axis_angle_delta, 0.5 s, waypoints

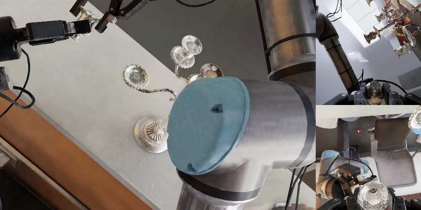R 440 0 320, -80 29 -53, -42 -89 15, 51. L 425 3 308, 39 -88 27, 55 -1 -84, 34. Camera 0 -1 847, 50 -25 -83, 15 -92 36

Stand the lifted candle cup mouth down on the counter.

right position: 0.0 0.0 0.0; gripper: 6.8
left position: 0.0 -0.1 0.0; rotation: -0.06 0.22 0.97 0.1; gripper: 0.0
